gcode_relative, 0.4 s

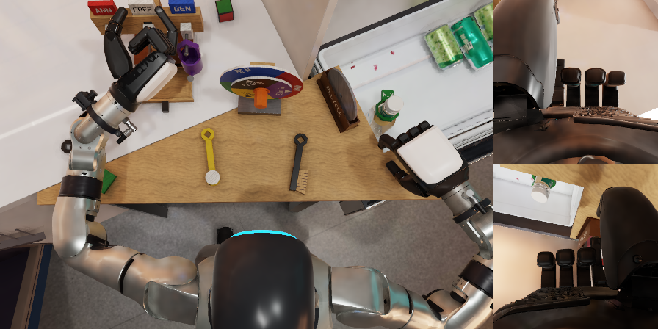R 244 -257 78, 16 57 -81, 73 48 49, 33, tips -64 76 186, -70 127 192, -56 85 122, -74 95 116, -93 101 109. L 461 205 236, 100 2 8, -2 100 0, 48, tips -25 -62 198, -26 -130 205, -29 -83 134, -49 -87 131, -70 -93 128. Camera 81 27 878, 18 0 -98, -1 -100 0

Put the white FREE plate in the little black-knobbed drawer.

T1 G91 G1 X0.0 Y0.0 Z0.0 A0.0 B0.0 C0.0 S36.1
T2 G91 G1 X9.8 Y0.0 Z-5.4 A0.2 B0.0 C0.0 S56.4
